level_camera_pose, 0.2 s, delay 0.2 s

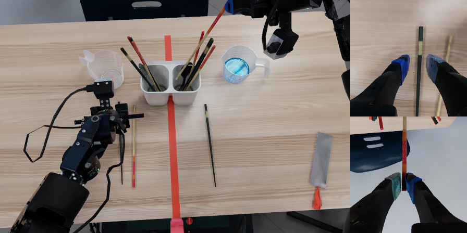R 104 427 334, -66 69 30, -74 -52 -42, 5. L -158 716 220, -5 89 45, 99 0 12, 21. Camera 754, 1 96 28, 100 -1 0
R526607334434569530426448458005 L460679305495589545599500512021

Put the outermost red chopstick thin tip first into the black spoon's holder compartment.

R524605335440574529424458450000 L461680304496591541599500511022
